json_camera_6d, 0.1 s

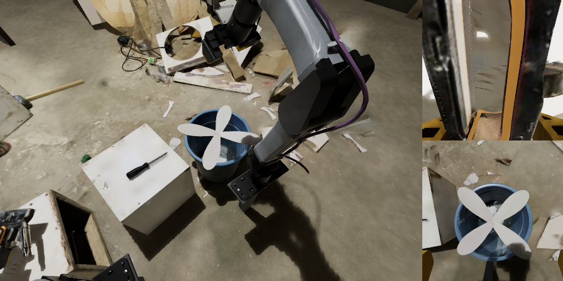R 41 -253 561, -26 17 95, 83 -46 31, 93. L -591 329 530, 0 54 84, 99 -11 7, 49. Camera 697, -1 -55 -84
{"right": {"position": [0.041, -0.253, 0.561], "rotation": [-0.496, -0.868, 0.025, 0.830, -0.465, 0.309], "gripper": 0.093}, "left": {"position": [-0.591, 0.329, 0.530], "rotation": [-0.132, -0.833, 0.537, 0.991, -0.112, 0.069], "gripper": 0.049}}

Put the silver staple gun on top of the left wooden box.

{"right": {"position": [0.041, -0.253, 0.561], "rotation": [-0.496, -0.868, 0.025, 0.830, -0.465, 0.309], "gripper": 0.093}, "left": {"position": [-0.628, 0.383, 0.504], "rotation": [-0.097, -0.831, 0.548, 0.995, -0.092, 0.037], "gripper": 0.007}}
